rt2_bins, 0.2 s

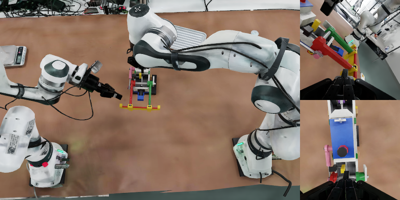R 314 26 318, -1 0 -100, -13 -99 0, 0. L 203 138 274, -34 -87 -37, -72 -2 70, 0. Camera -271 20 1221, 43 -2 -90, -4 -100 0

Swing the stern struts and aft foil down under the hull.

0 127 128 127 128 129 128 255 130 126 131 127 126 128 254
